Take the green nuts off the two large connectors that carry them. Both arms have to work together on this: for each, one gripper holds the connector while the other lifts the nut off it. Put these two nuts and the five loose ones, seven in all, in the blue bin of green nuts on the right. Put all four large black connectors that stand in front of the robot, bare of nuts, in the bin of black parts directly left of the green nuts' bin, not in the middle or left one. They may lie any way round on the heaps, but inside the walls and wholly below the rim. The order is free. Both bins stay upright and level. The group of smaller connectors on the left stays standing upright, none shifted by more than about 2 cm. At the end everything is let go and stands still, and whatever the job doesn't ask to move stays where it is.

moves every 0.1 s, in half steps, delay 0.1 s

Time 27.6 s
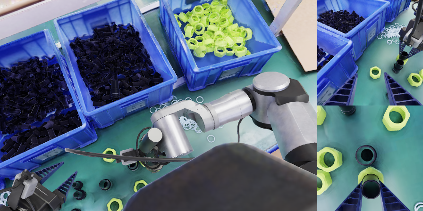C568 R485704282467594490471500596029e567628306 L436662270547547575585499448048e421626154

R500500500500500500472
R502500501500500500472
R510472503490508501490 L538500506497504485500
R519442506479514504490 L575500513493510468500
R513426514461526512490 L602506519491518447500
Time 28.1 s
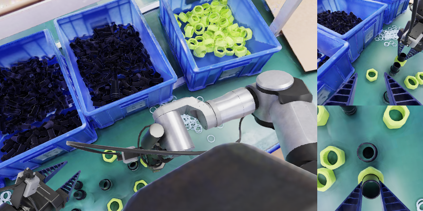C568 R487699283466593484476508597029e572626307 L444662271554543573583488445048e422631158

R510426515444538517490 L611512524490520432500e528588571
R509434524440544516490 L610520528489520427500e547600582
R508440523438544515490 L612518534489522427500
R507444525439544514490 L592518532490516446500
